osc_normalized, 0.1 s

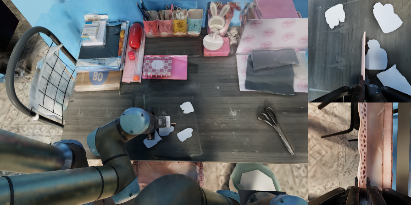R 95 -32 -55, 74 5 -67, 67 0 74, 11. L 321 99 46, 32 -7 -95, -95 -5 -31, 2. Camera 17 -2 863, 44 11 -89, 5 -99 -10

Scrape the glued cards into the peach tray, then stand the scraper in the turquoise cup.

[0.000, 0.000, 0.000, 0.000, 0.000, 0.000, 1.00, -0.022, -0.003, 0.000, 0.000, 0.000, 0.000, 1.00]
